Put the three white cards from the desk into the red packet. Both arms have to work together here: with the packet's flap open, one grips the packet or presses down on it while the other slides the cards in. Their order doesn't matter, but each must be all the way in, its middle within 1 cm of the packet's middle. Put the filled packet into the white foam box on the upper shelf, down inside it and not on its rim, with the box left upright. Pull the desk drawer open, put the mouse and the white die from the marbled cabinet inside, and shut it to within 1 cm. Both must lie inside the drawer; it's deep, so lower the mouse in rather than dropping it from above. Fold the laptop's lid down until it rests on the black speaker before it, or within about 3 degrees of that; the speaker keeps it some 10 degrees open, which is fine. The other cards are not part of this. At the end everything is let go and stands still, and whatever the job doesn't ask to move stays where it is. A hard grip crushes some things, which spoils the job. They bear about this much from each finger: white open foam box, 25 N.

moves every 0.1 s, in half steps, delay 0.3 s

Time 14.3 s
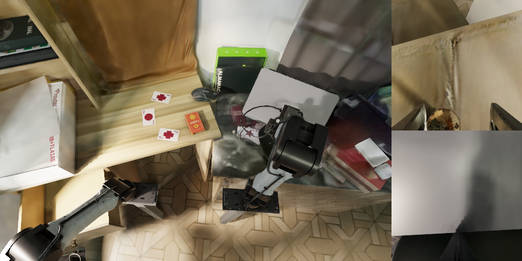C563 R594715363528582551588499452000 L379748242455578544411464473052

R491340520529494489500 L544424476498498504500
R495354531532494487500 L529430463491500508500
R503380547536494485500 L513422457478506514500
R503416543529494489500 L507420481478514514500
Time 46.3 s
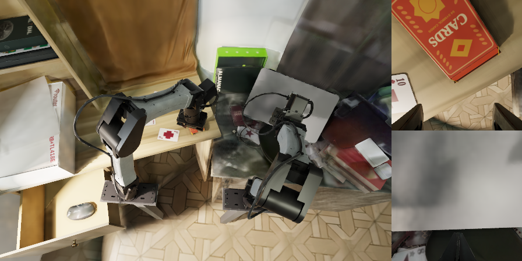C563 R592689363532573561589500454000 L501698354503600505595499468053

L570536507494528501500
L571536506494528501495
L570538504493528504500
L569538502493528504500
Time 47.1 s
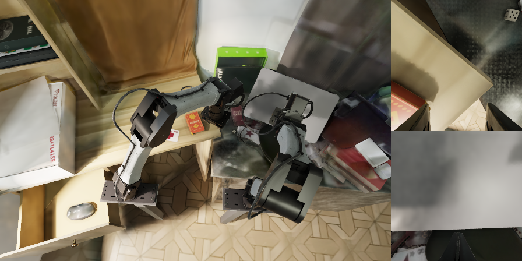C563 R592689363532573561589500454000 L524702360505600506583499444045

L556542499493524504500
L546542498493520504500
L529538494493516504500
L526536493493514504500
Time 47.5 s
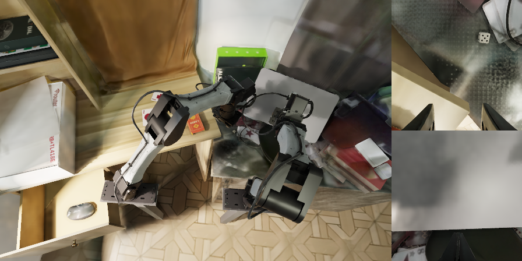C563 R592689363532573561589500454000 L535704363506600506575500433037

L524536493493512504500
L525538492493512504500
L522542489493510504500
L519542489493510504500
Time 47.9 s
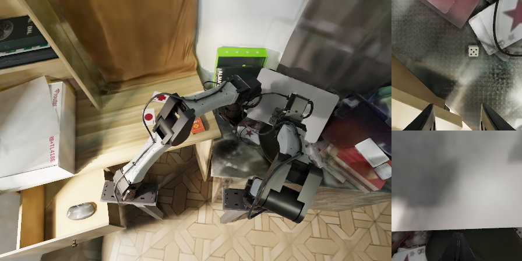C563 R592689363532573561589500454000 L539704365506600506570500429037

L519540489491510505500
L520540490491510505500
L517540490493508504500
L511540487493506504500
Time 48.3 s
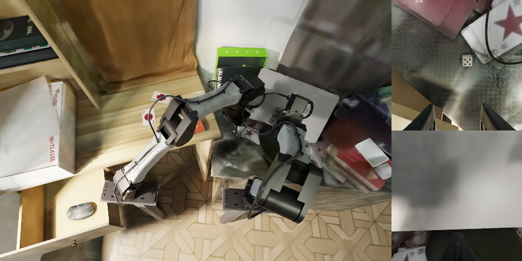C563 R592689363532573561589500454000 L542705365506600506568500426037

L504536484491504505500
L503536486491504505500
L503536486491502505500
L503538486493502504500
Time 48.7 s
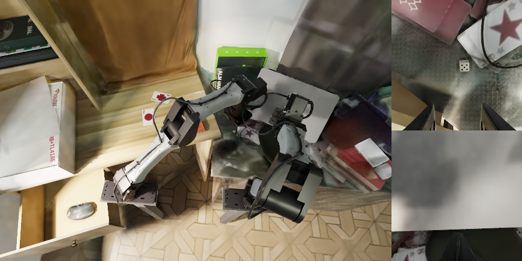C563 R592689363532573561589500454000 L544705365506600506566500425037

L501534486493502504500
L500520488494502501500
L498516492
L497514495
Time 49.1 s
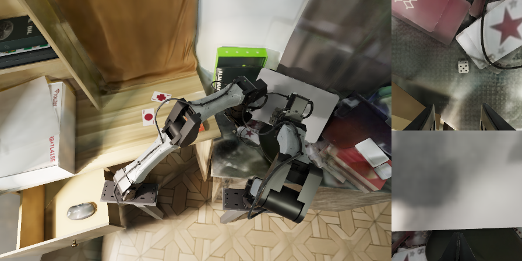C563 R592689363532573561589500454000 L544708365505600505565500424037

L496512498
L497506499
hold
hold
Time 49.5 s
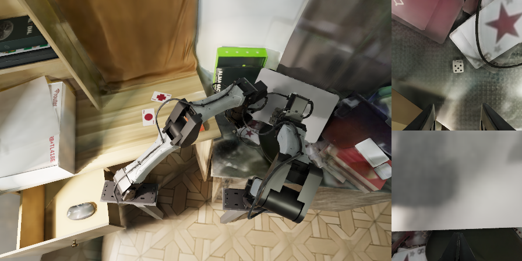C563 R592689363532573561589500454000 L544709364505600502565499424037

hold
hold
hold
hold
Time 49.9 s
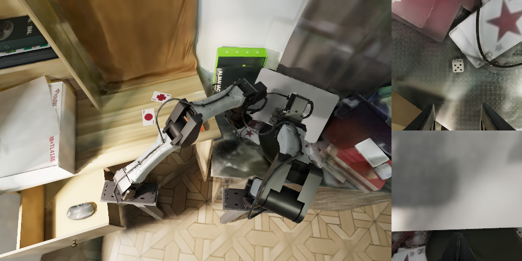C563 R592689363532573561589500454000 L544710363504600502565499424037

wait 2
L499518503500500500494
L500536504500500500494
L498550501
L498556501
L497558499
L496558500
L496548500
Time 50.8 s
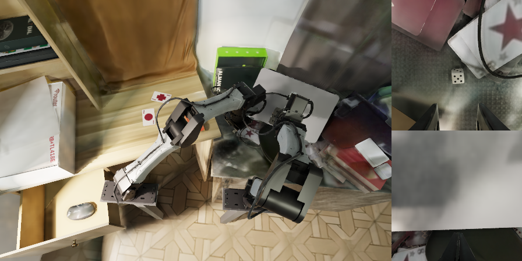C563 R592689363532573561589500454000 L545716364506600503565499424032

L498540501
L499534503
L499534503
L498524501
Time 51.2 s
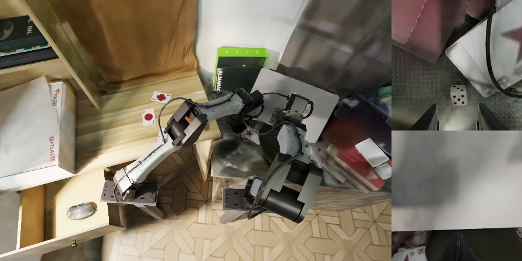C563 R592689363532573561589500454000 L545724364505600503565499424032

L497516499
L497510499499498503493
L498508501501498502493
L497506502500498500486
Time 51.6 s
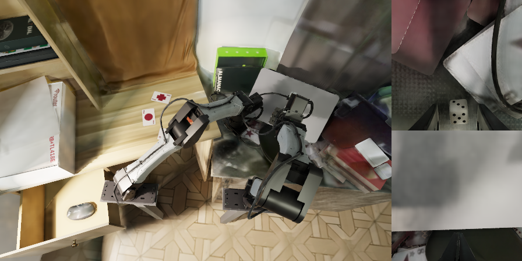C563 R592689363532573561589500454000 L546727364505600502565499424032

L497506502500498500486
L496504500499498503488
L496504498498500501491
L497504499498500501492
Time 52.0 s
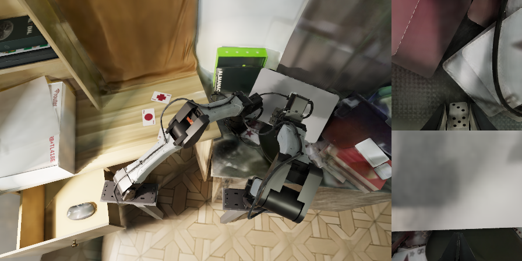C563 R592689363532573561589500454000 L546728365505600503565499424014

L497504499498500501495
L499502498498500501495
L497460495
L497418495
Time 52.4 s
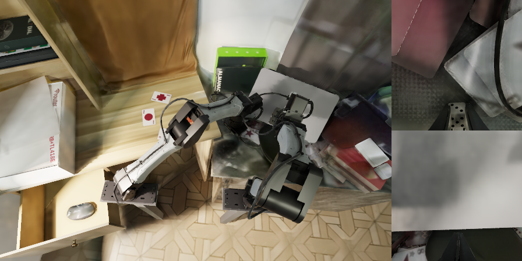C563 R592689363532573561589500454000 L546728365505600503565499424012

L493382500
L496356509511500487490
L469346503511500484490
L445338498513500483490
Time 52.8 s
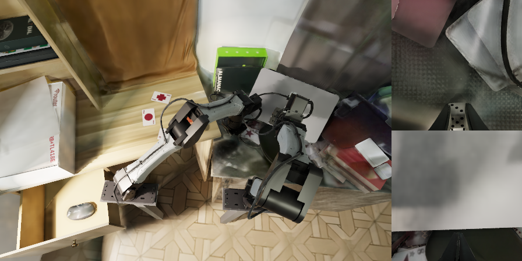C563 R592689363532573561589500454000 L542725362498600498565500424012

L422348496511500484490
L418364496511500487490
L413378492509502488490
L414384489508502490490
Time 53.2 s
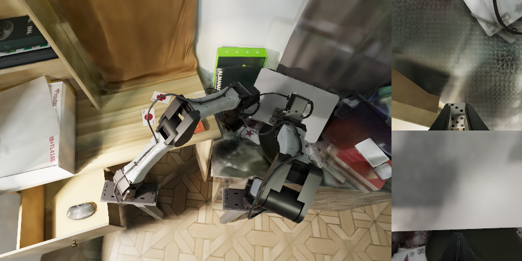C563 R592689363532573561589500454000 L532707359499600498565499424012

L411384484508504490490
L411382484510504489490
L441410492510504489490
L471438499508504490490
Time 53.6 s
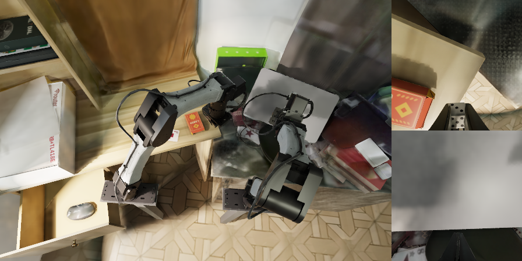C563 R592689363532573561589500454000 L517694356500600499566499425012

L491464501507504493490
L495474499504502495490
L496474500506502494490
L496474500506502494490
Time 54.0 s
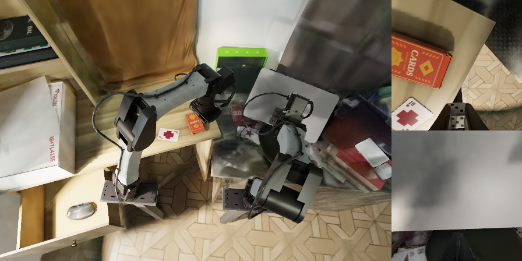C563 R592689363532573561589500454000 L510685355502600501565499424012

L496474500506502494490
L497476502504500495490
L497486502
L499496503
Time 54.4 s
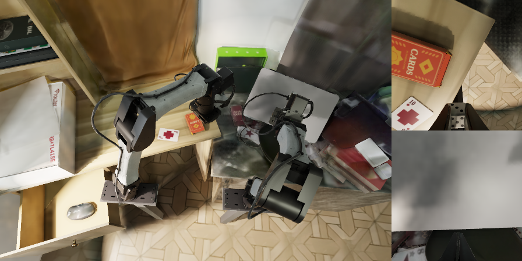C563 R592689363532573561589500454000 L510684355503600501565499424012

hold
hold
hold
R479500504502482503500 L479498496500490500490
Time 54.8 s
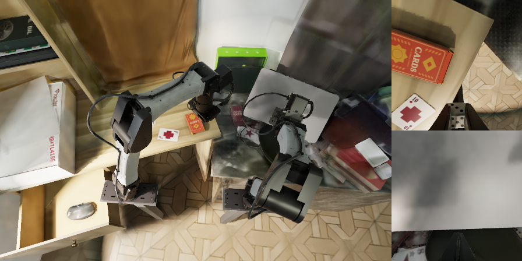C563 R592689363532573561589500454000 L509682355504600502565499424012

R455500507503466505500 L454498490500480500490
R434498510504452507500 L435498486500472500490
R421502508504444507500 L434496488501466497490
R414506508502440508500 L436498487502464499490
R409508509502436508500 L436504487500464500490
R408506507504436510500 L435504486500464500490
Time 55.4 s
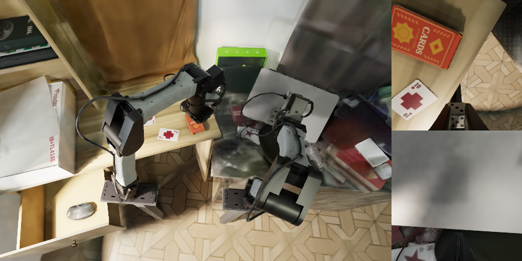C563 R586687365520572567595503468000 L500681353504600502572499431012

R408506507505436509500 L433506487500464500490
R408504507505434509500 L434504488500464500490
R408506507504434510500 L434504488500464500490
R408504507504434510500 L434506488500464500490
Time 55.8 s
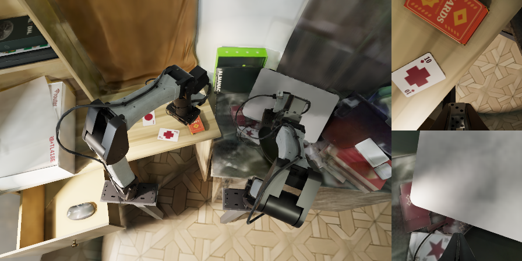C563 R574687367498571571600507496000 L488681350504600502583498445012

R411494512508436509500 L435506486500464500490
R414482517512436509500 L435506486499466503490
R415480519512436509500 L435508486499466503490
R416482516512436509500 L432508485498466504490
